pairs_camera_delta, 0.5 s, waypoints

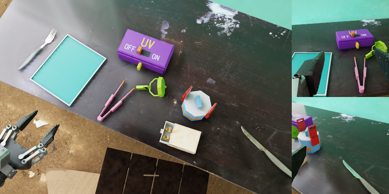R 334 213 615, -13 -83 54, 99 -13 4, 100. L -239 56 652, 51 -69 51, 85 48 -20, 61. Camera 863, 0 -29 -96

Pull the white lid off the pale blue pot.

R: position x=-75 y=-102 z=+143 rotation rx=-0.9 ry=-9.2 rz=-31.6 | L: position x=+205 y=-5 z=+2 rotation rx=-13.0 ry=+2.7 rz=+2.6 grip=-37
